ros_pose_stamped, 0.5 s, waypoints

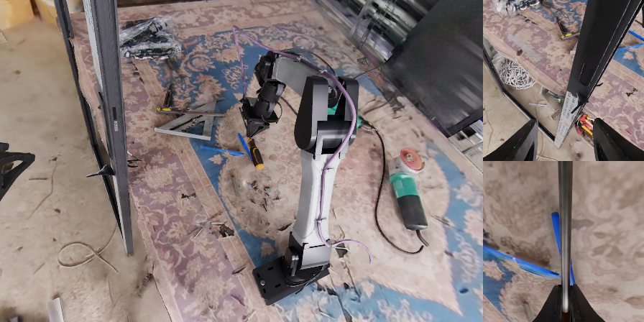R 403 -307 58, -12 21 -97, -15 -97 -19, 5. L 310 198 297, 60 -56 -57, -68 -74 2, 39. Camera 22 23 675, 40 -36 -84, -38 -90 20
right_pose: {position: {x: 0.4031, y: -0.3067, z: 0.0576}, orientation: {x: -0.990, y: 0.069, z: 0.070, w: 0.101}}
right_gripper: {position: 0.0052}
left_pose: {position: {x: 0.3101, y: 0.1978, z: 0.2970}, orientation: {x: 0.828, y: -0.319, z: 0.428, w: 0.174}}
left_gripper: {position: 0.0386}

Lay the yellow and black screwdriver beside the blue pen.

right_pose: {position: {x: 0.3946, y: -0.3524, z: 0.0459}, orientation: {x: -0.990, y: -0.009, z: 0.092, w: 0.104}}
right_gripper: {position: 0.0000}
left_pose: {position: {x: 0.3100, y: 0.1978, z: 0.2969}, orientation: {x: 0.828, y: -0.319, z: 0.428, w: 0.174}}
left_gripper: {position: 0.0380}
